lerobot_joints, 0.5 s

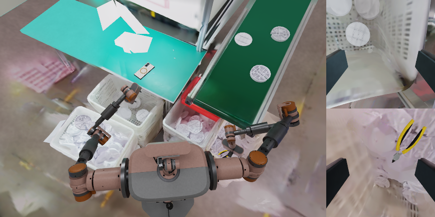R joints -20 40 -32 -121 52 80 -50, 173 -499 245, -7 -34 -94, 68 67 -30, 76. L joints -133 -86 140 -83 -26 88 -105, 635 173 375, 35 -16 -93, 75 -55 37, 77. Camera -122 21 1606, 46 -3 -89, -8 -100 -1
{"right_j1.pos": -20.5, "right_j2.pos": 40.0, "right_j3.pos": -32.3, "right_j4.pos": -121.0, "right_j5.pos": 51.6, "right_j6.pos": 80.0, "right_j7.pos": -50.2, "right_grip.pos": 97, "left_j1.pos": -133.3, "left_j2.pos": -86.1, "left_j3.pos": 139.5, "left_j4.pos": -83.0, "left_j5.pos": -25.9, "left_j6.pos": 88.4, "left_j7.pos": -104.6, "left_grip.pos": 99}

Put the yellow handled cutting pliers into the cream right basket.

{"right_j1.pos": -17.3, "right_j2.pos": 45.0, "right_j3.pos": -31.7, "right_j4.pos": -119.1, "right_j5.pos": 59.5, "right_j6.pos": 83.6, "right_j7.pos": -52.9, "right_grip.pos": 97, "left_j1.pos": -133.3, "left_j2.pos": -86.1, "left_j3.pos": 139.5, "left_j4.pos": -83.0, "left_j5.pos": -25.9, "left_j6.pos": 88.4, "left_j7.pos": -104.6, "left_grip.pos": 100}
